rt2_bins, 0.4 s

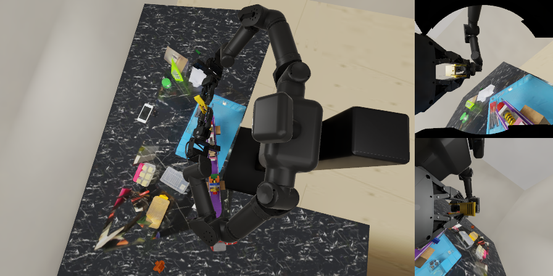R 341 -144 274, 1 98 18, 64 13 -76, 39. L 319 -120 260, 2 -99 -16, 64 14 -76, 39. Camera 245 211 1259, 4 -19 -98, -98 -21 0

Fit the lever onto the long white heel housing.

0 128 129 128 128 128 128 135 127 128 127 128 128 128 180
